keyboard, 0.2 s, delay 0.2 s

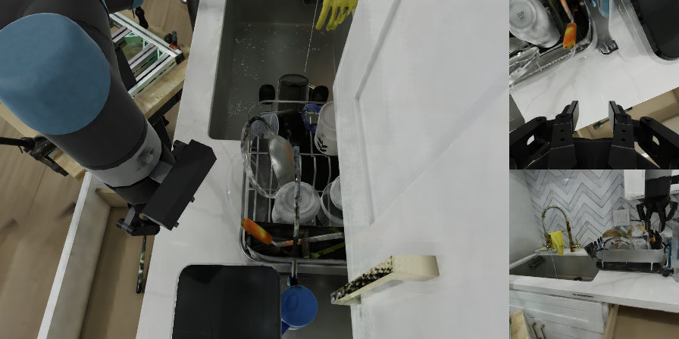R -116 460 175, 12 99 1, -47 6 -88, 36. Camera 951, 0 89 46, 100 1 0

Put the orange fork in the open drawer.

> d19 f1 k1 q2 l1
